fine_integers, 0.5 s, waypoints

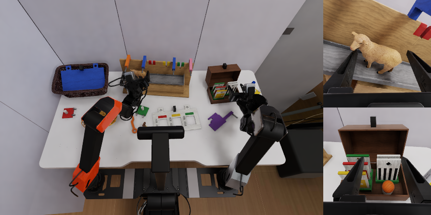R 435 -397 123, 98 12 -14, 12 -99 -2, 63. L 517 108 130, 99 -10 -8, -6 -93 35, 86. Camera -113 -1 855, 50 -1 -87, -1 -100 0
43459,-39721,12312,-22963,-1139,-20018,6270,51721,10822,13046,20883,2813,18910,8630

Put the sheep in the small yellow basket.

43463,-39734,12309,-22961,-1144,-20023,6159,52052,10771,12936,21008,2859,18895,6592
